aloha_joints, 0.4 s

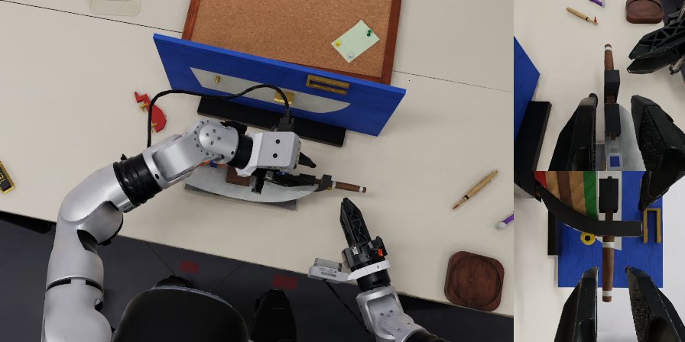R joints -32 -78 83 -18 -21 18 -54, 279 -159 94, 87 48 0, -1 1 100, 21. L joints -69 29 -51 14 -41 28 -45, 310 -86 131, 2 -87 -49, -100 -1 -3, 24. Camera 82 -54 940, 26 5 -96, 20 -98 0
[-1.202, 0.511, -0.893, 0.236, -0.711, 0.495, -0.778, 0.29, -0.555, -1.364, 1.449, -0.319, -0.370, 0.323, -0.948, 0.26]

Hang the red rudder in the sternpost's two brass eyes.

[-1.194, 0.534, -0.882, 0.223, -0.727, 0.499, -0.798, 0.31, -0.537, -1.383, 1.460, -0.334, -0.381, 0.321, -0.968, 0.27]
